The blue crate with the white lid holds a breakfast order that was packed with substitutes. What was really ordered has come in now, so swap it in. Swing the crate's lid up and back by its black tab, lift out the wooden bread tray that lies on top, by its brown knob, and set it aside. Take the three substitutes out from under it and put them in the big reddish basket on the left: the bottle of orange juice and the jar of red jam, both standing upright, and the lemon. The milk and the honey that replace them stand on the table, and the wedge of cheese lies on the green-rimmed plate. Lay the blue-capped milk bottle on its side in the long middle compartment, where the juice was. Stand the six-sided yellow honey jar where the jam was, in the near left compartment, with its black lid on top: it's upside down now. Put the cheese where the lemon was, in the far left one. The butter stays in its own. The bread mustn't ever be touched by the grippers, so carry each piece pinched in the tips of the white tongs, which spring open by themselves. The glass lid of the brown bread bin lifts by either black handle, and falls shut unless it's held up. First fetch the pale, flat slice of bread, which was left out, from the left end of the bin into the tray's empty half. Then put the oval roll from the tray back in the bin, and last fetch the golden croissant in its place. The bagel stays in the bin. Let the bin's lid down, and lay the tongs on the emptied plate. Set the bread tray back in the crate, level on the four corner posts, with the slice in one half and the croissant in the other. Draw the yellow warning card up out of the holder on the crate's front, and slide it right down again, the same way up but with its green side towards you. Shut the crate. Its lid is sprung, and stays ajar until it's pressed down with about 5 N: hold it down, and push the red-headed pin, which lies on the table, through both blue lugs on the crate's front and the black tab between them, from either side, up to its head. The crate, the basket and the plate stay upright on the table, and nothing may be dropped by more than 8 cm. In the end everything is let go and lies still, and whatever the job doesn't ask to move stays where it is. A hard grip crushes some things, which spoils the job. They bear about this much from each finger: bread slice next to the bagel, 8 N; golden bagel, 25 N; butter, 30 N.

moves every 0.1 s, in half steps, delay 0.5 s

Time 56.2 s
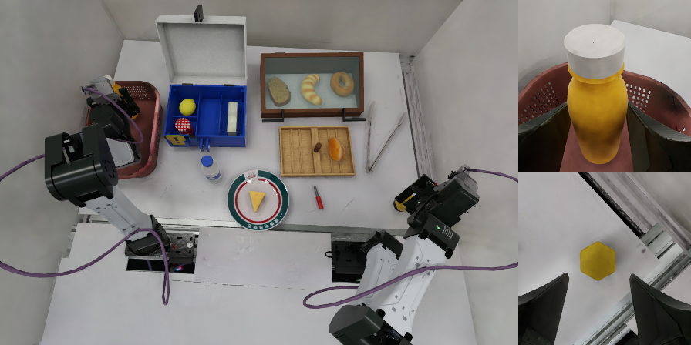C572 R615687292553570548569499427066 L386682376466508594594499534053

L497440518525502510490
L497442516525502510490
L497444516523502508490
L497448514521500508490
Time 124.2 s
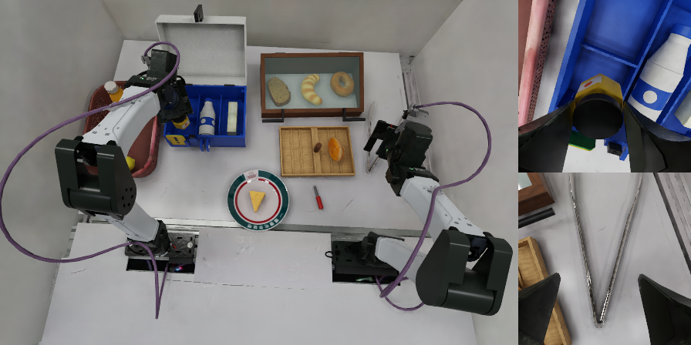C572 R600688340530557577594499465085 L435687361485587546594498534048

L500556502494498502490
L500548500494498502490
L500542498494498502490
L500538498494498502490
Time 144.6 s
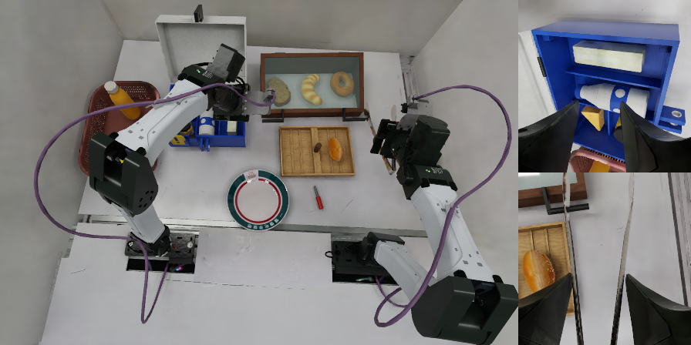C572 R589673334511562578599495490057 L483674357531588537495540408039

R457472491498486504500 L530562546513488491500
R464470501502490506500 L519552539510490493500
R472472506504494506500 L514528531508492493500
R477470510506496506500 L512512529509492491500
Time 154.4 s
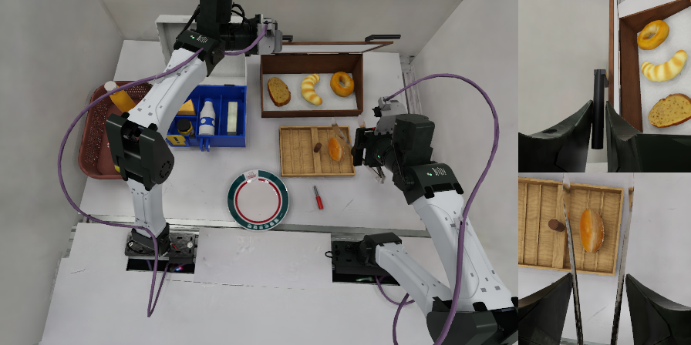C572 R571667325493570571599499511057 L512634388592527529502570429011

hold
hold
hold
hold
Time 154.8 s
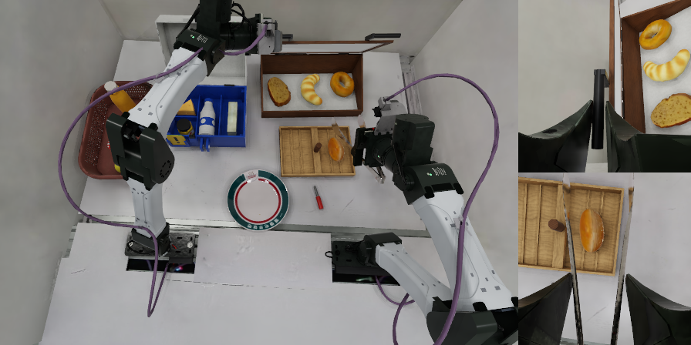C572 R571667325493570571599499511057 L512634388592526529502571429011

R478496526504496500500
R456492554506492500500
R422490582506484500500
R406484604510480501500
R398480610512480501500
R396480610512478503500
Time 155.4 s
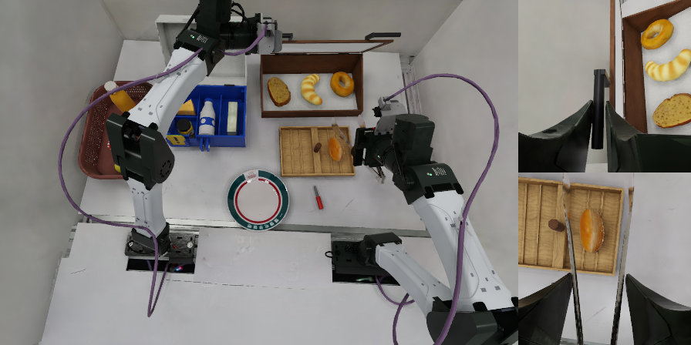C572 R571668325493570571599499512057 L512633389592526529502571430011

R400482610510482501500
R404484608510482501500
R418492605510486503500
R430500602510490503500
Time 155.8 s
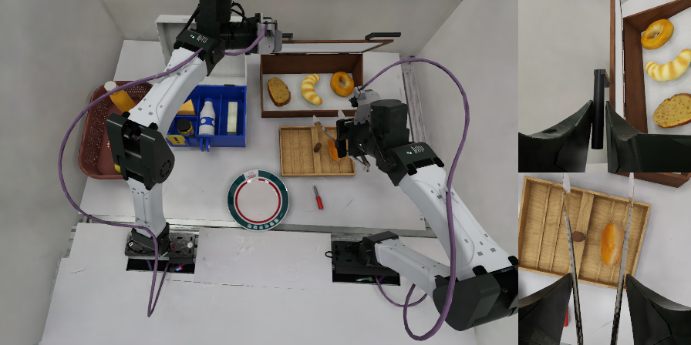C572 R554670338482573565596499528057 L512633389592526529502572430011

R447508592510494501500
R455510588508496501500
R465508571508496501500
R473502560508498501500
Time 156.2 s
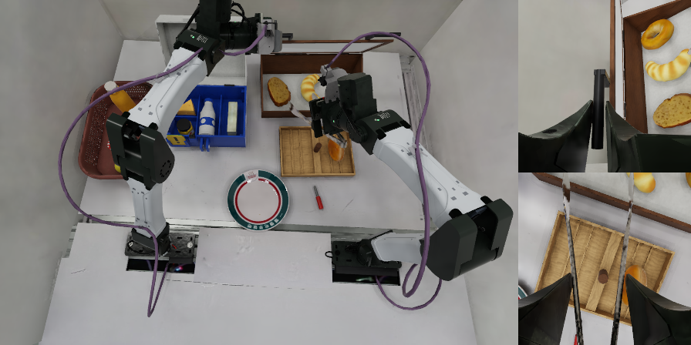C572 R541670351477573564593499536057 L512633389592526529502572430011

R481498546508498501500
R485496539508498501500
R486494531508498501500
R488494527508498501500
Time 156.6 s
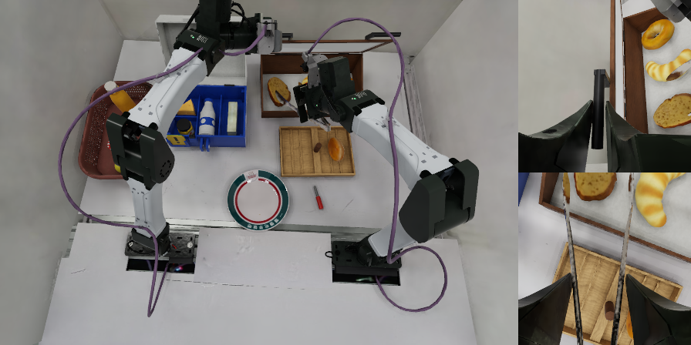C572 R533675364476574563593499537057 L512633389592526529502572430011

R492492523508498501500
R491490519508498501500
R493488517508498501500
R493488517508498501500
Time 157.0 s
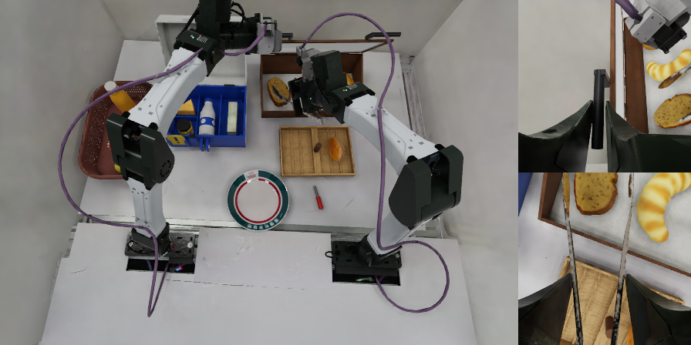C572 R532676368476574563593499537057 L512633389592525529502572431011

R493488517508498501500
R493488517508498501500
R495490514508498501500
R497492510
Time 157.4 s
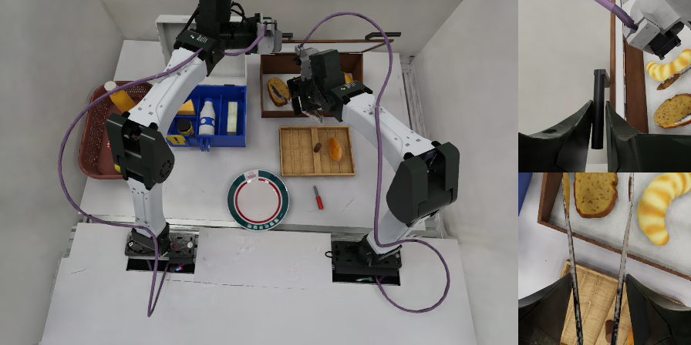C572 R531676369476574563593498538057 L512633389592525529502572431011

R498496504
hold
hold
hold
R500502496
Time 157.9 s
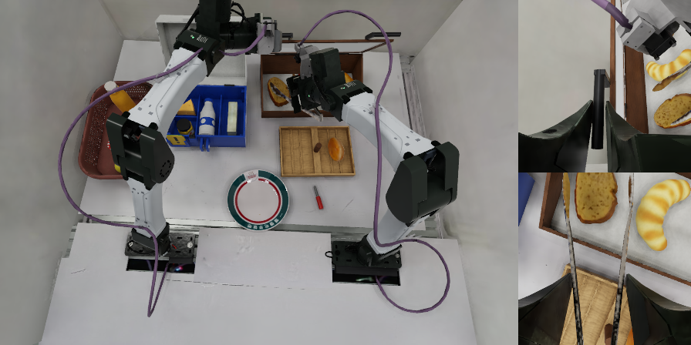C572 R531675371475571565592498538057 L512633389592525529502572431011

R500502498
R500502496
R502502498
hold
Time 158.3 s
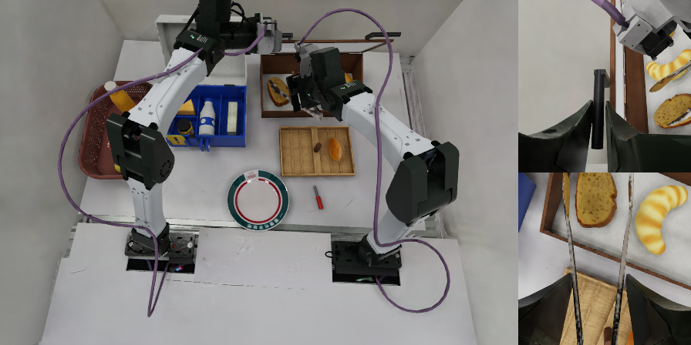C572 R530674371474570566592498539057 L512633389592525529502572431011

R502502498
hold
R500520498498498500500
R500538498498494500500
R500554496498494500500
R504570494494494498500
R506572494494496496500
R506564496494498498500
R506552498
R506546500
R506540500
R508540497496500498500
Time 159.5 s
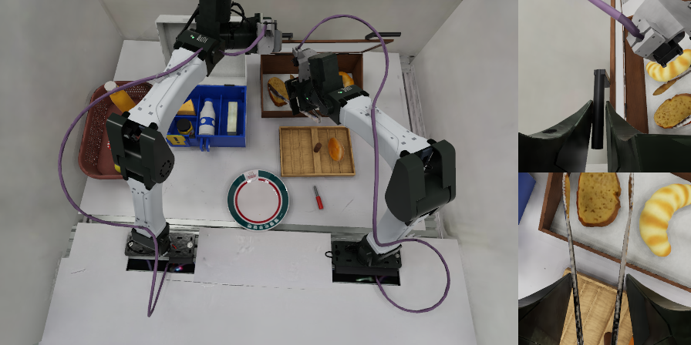C572 R530682371473572564591498541057 L512633389592525529502572431011

R508538495
R510536495
R510536493
R511536491494500498500
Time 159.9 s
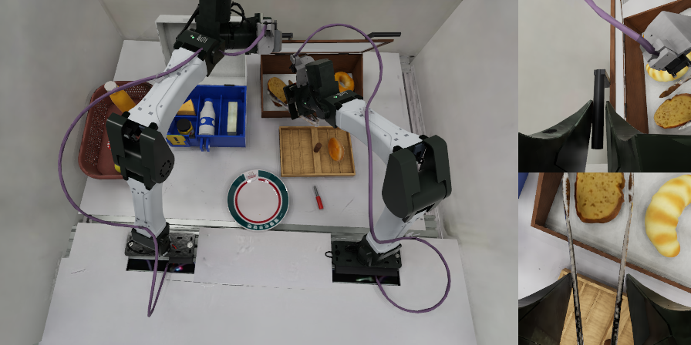C572 R530686371473572564591498541057 L512633389592525529502572431011

R509532491494500498500
R509528491494500498500
R509526491
R511524491
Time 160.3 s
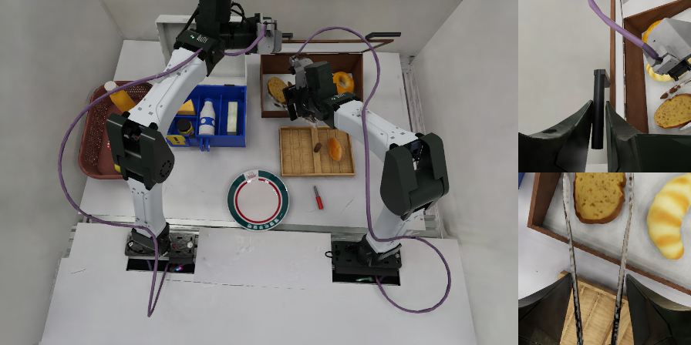C572 R529688371473572564591498541057 L512633389592525529502572431011

R511524491
R510522493
R508516493
R506512494
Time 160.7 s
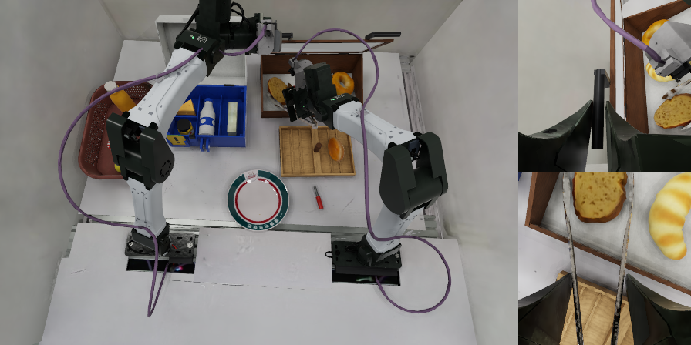C572 R529689371473572564591498541057 L512633389592525529502572431011

R506510494
R504506496
R502504498
hold
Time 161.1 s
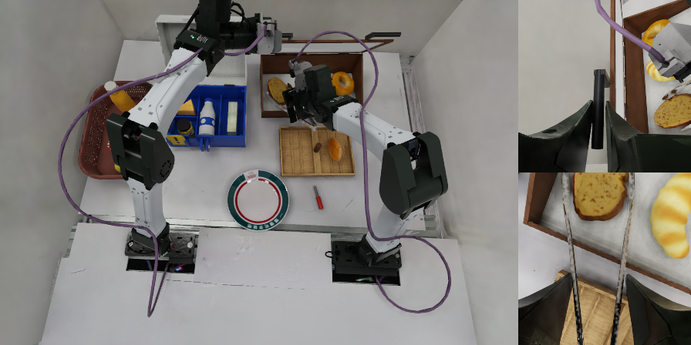C572 R529690370473572563591498542057 L512633389592525529502572431011

hold
hold
hold
hold
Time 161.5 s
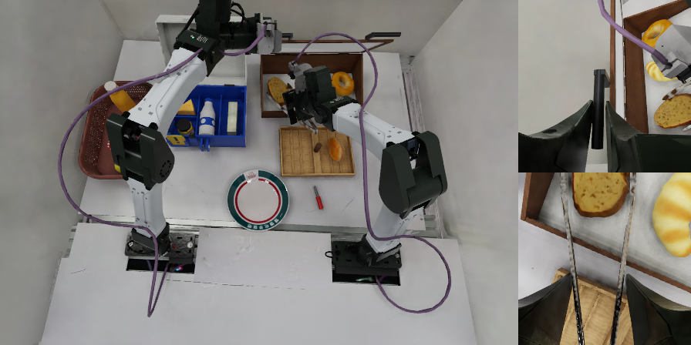C572 R530691370473573562591498542057 L512633389592525529502572431011

R502500500500502498490
hold
R502498500500502500476
R500496500500500500480
R500496498500500500483
R500496500500500500483
R500496500500500500483
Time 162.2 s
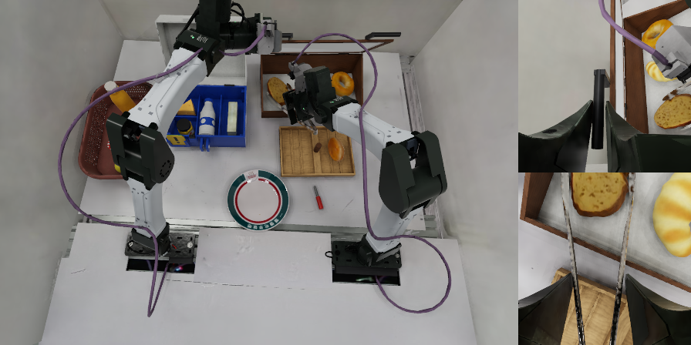C572 R530692370473573562591498542052 L512633389592525529502572431011

hold
hold
R500470500506500504490
R500442500510500505490
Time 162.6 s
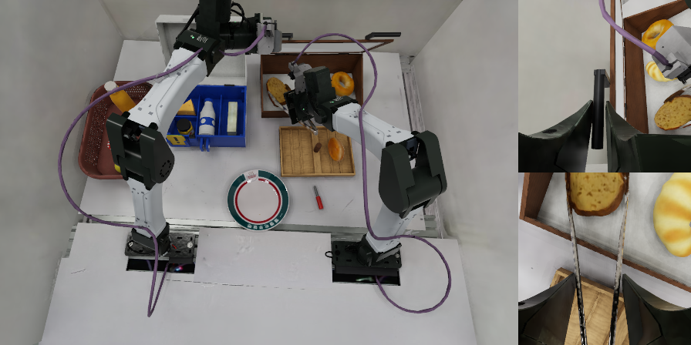C572 R530692370473573562591498542049 L512633389592525529502572431011

R507416487517500509490
R512390475523500510490
R528394446523500510490
R538414423519500509490
R551444402512502505490
R554466396506504504490
R554476394504512502490
R552478394506520502490
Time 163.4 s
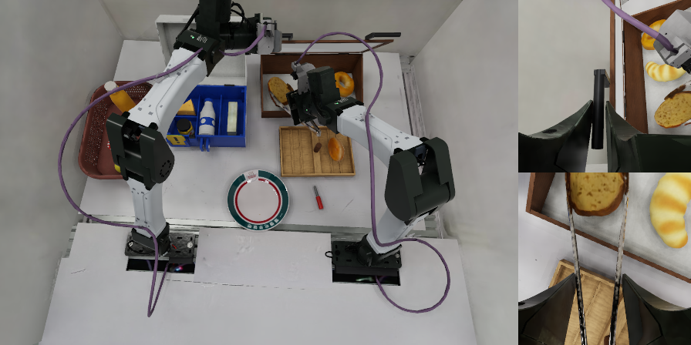C572 R532684365472571564591498542049 L512633389592526529502572430011

R542484394506534502490
R534490393508548501490
R504498393508554503490
R492504394508560503490
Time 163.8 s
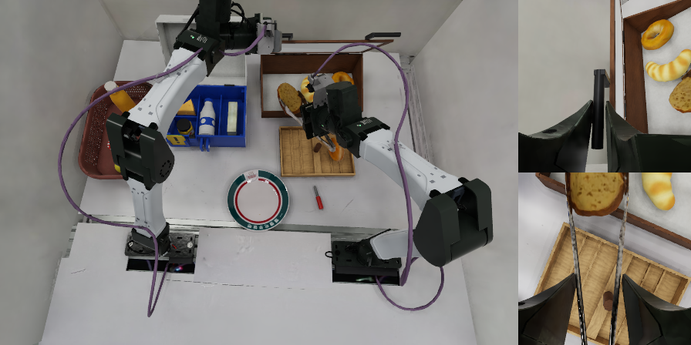C572 R541679347472570565591498541049 L512633389592526529502572430011

R478508403508556503490
R475510412508554503490
R481510431508544503490
R486508447508534501490
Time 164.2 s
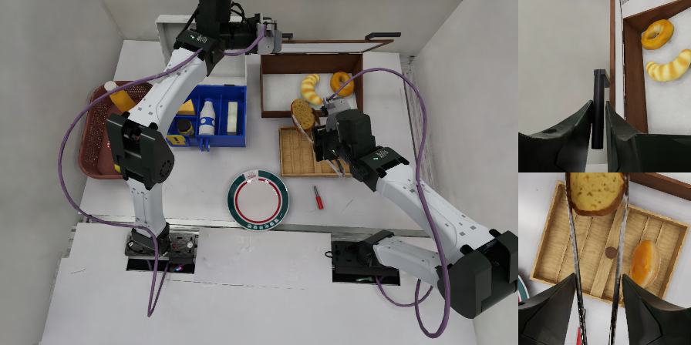C572 R544678326483570570597498526049 L512633389592526529502572430011

R494504470508528499490
R495498482508520499490
R494490494510514501490
R490480501512510501490
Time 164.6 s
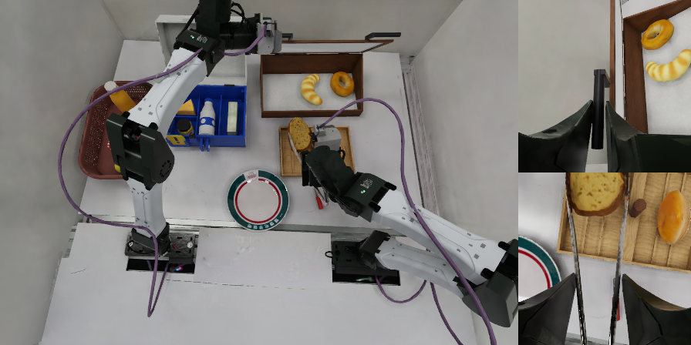C572 R535680310491570571599500513049 L512633389592526529502572430011

R491478509512508501490
R493478513512508501490
R495476516512508501490
R497474516514506501490
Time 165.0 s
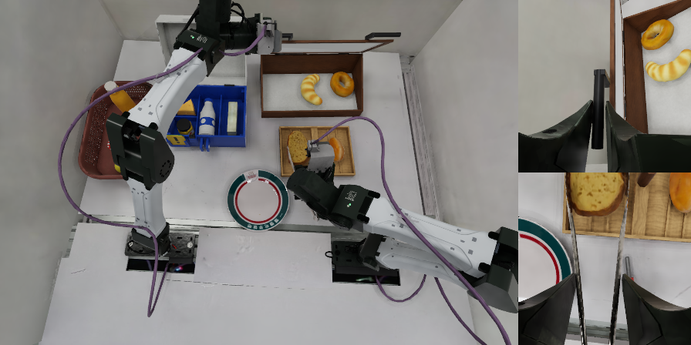C572 R534684305496572569600499507049 L512633389592526529502572430011

R495472516514506501490
R497474516514506501490
R497476514512504501490
R499484512508504501490
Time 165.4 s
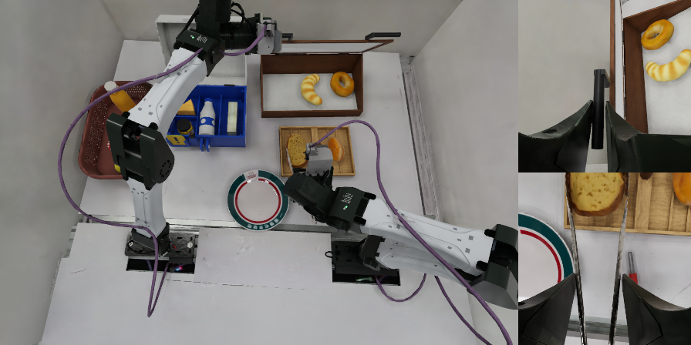C572 R533684304496572569600499506049 L512633389592526529502572430011

R500492506
R498496504
hold
hold
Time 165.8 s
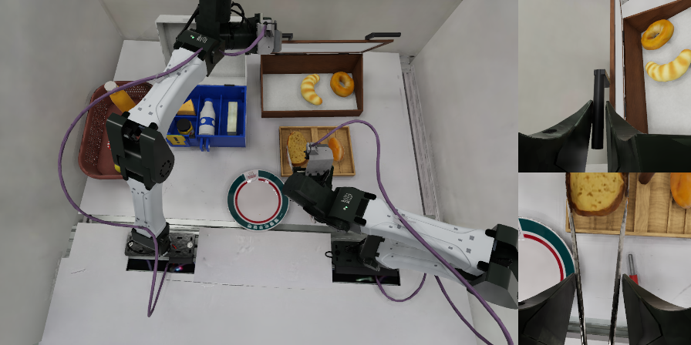C572 R533682305497569572600499505049 L512633389592526529502572430011

hold
R494514504492498503490
R488526507484496503490
R491538513484498503490
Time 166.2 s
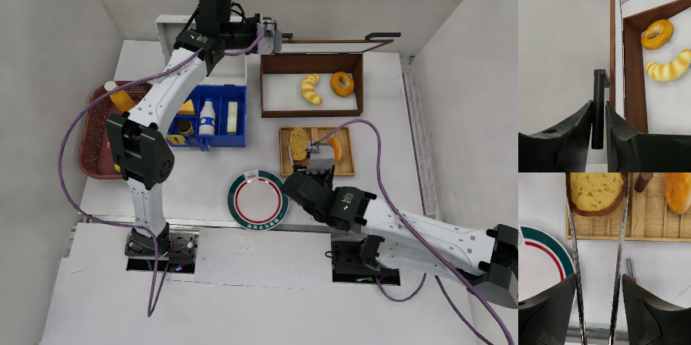C572 R533681306498568573600499504049 L512633389592526529502572430011

R491544513484498505490
R490542507488496505490
R494544500492496505490
R499548492492494501490
R507552487490494497490
R509550485490494495490
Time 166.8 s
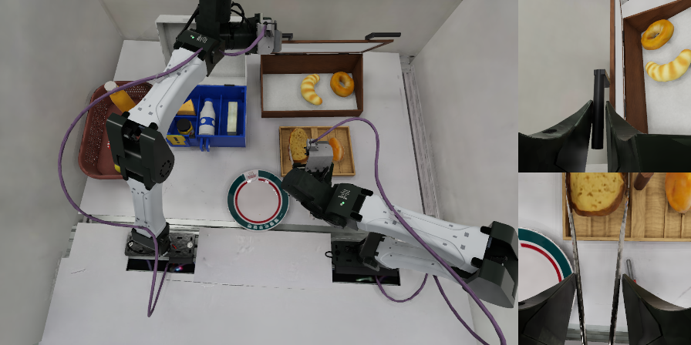C572 R533684308500571571600498502049 L512633389592526529502572430011

R511546485490494495490
R511540485490494497490
R511534487490496497490
R507530487490496497490
